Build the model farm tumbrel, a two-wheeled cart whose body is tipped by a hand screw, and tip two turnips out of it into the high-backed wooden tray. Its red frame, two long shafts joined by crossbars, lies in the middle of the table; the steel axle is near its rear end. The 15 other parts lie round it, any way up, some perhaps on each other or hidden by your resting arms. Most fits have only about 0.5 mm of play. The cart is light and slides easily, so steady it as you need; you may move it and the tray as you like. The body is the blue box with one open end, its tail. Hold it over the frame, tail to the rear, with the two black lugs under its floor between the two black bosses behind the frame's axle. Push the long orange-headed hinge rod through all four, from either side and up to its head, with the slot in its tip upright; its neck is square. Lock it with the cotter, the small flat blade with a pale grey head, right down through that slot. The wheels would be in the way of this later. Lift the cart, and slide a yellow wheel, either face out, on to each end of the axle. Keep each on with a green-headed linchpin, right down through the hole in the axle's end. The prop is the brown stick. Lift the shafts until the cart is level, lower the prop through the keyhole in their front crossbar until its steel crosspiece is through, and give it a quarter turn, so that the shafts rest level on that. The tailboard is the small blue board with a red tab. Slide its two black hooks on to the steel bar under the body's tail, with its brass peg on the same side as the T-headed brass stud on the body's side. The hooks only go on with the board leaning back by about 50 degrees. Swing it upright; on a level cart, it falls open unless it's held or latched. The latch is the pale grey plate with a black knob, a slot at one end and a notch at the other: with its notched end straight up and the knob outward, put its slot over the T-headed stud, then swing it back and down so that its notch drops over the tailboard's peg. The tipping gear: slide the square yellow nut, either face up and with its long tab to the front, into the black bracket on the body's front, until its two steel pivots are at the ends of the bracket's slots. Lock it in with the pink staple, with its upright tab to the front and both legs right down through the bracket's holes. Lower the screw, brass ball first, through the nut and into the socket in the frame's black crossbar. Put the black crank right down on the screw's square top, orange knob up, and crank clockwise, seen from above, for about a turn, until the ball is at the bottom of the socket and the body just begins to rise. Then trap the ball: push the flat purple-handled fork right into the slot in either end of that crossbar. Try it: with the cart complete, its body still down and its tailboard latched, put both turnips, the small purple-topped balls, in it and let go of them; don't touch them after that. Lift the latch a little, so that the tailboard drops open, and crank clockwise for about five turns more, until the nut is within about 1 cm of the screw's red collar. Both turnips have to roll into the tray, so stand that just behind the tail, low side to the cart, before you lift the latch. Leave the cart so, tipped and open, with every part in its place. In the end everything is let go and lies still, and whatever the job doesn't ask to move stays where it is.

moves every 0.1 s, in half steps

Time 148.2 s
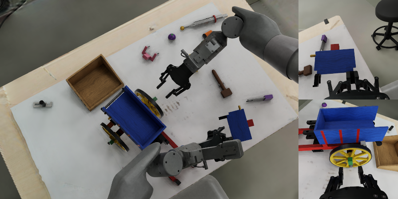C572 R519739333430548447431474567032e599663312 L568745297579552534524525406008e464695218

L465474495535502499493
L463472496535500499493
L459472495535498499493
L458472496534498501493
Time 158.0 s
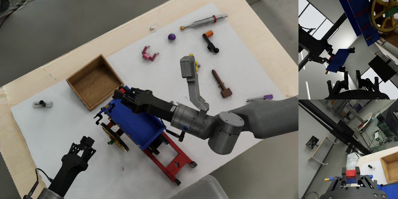C572 R489693318410510541536569563020e624662305 L471705291548513587436573524017e433658166

R464510520507502466490 L457486511481512527500
R463508522506502468490 L455488510481514527500
R464512525507502466490e456498519 L453488509481514527500
R464514525507500466490e452498518 L455488510481514527500
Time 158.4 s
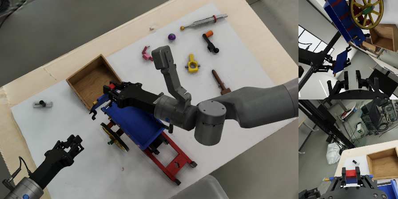C572 R483697323416532544554554565020e615659309 L463705292553536577426564521017e431653168

R464516525504500467490 L459486512483514526500
R464516525504500467490 L463486513482516523500
R464516525504498467490 L465488512482518523500
R467518523505498465490 L470486512482518523500
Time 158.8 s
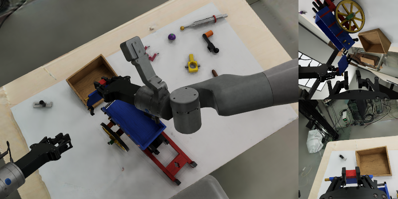C572 R477703328427552544566536566020e603657313 L457705293554556562418553522017e429653175

R467518523505498465490 L472488510480518522500
R468518522503494467490 L479488509484516517500e493498549
R471520523501494466490 L486490509488512515500
R476522523501496464490e434490499 L493492508495506507500
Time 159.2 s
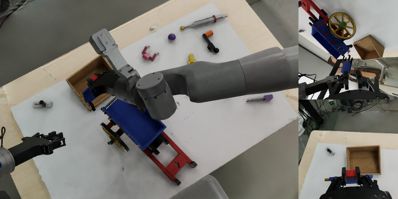C572 R472709332442569543571517569020e590652315 L453704294552569550415546526017e428652184

R477522519501494466490e431492496 L498492506
R479522515497492469490 L496498500
R484518517499494470490
R489512511500496478490 L497498501
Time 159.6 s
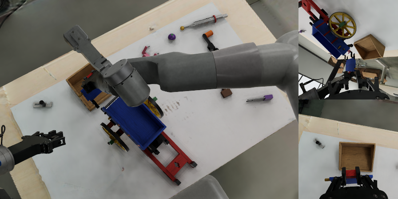C572 R469713335457581539570502572020e577650314 L453704294553569549415546526017e428652185

R491510507500496483490 Le497484501
R497514507498496482490 Le497482501
R494512504498494484490 L493498502
R496510505498496484490 L496498500
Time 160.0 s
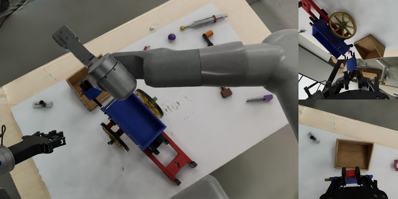C572 R468716337467587537567494574020e570648313 L453704294553569549415546526017e427650185

R497506503499498491490 L496496500
R497506503499498491490 L497496501
R501510503497496486490 L497498501
R497508501497496486490 L497498501
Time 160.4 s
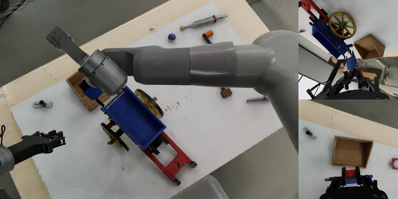C572 R468718337474590535564490576020e565647311 L453704294553569549415546526017e427650185

R497504501501498492490
Re495510496 Le497488501
Re501510498 Le497488501
R500504496 L494498500
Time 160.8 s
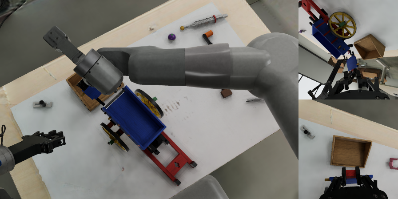C572 R468718338476590535564487576020e563647310 L453704294553569549415546526017e427649185

L496498500
L497498501
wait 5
R501502496499498502490
R502502494
R505506498
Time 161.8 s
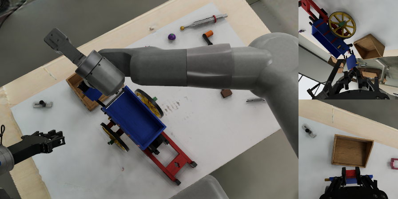C572 R468718337474590535563488577020e564647310 L453704294553569549415546526017e427649185

R505510498
R508510497
R506510496
R503506497
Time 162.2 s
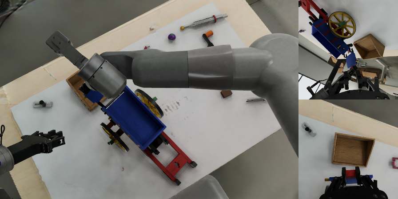C572 R469720336474590535563488577020e565648311 L453703294552569549415546526017e427648185

R499504497
R502504501497504503490
R506504502493506506490
R509504504492508510490
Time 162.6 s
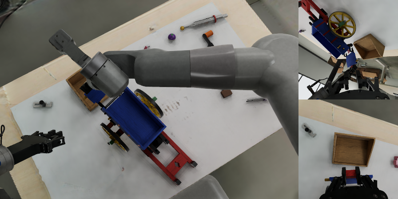C572 R469720336473590533565492575020e567649311 L453703294552569549415546526017e427648185

R509504504492508510490
R511506504491508507490
R509506504491508507490e521522502
R508506501496504505490e515522500
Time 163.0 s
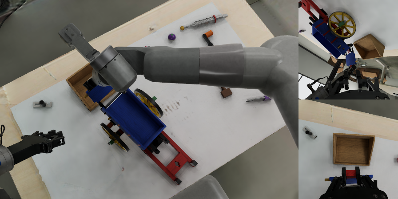C572 R471721337469590530569500572020e571652312 L453703294552569549415546526017e427648185

R506510496
R503504497
hold
hold
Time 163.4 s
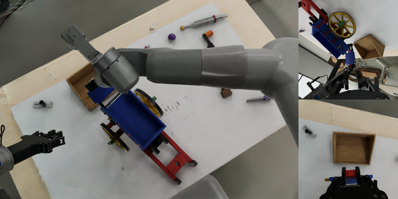C572 R472722337469590529569500572020e572653312 L453703294552569549415546526017e427648185

hold
R499500502
R497502501500498500490
R498504499
R501506496
R504508495
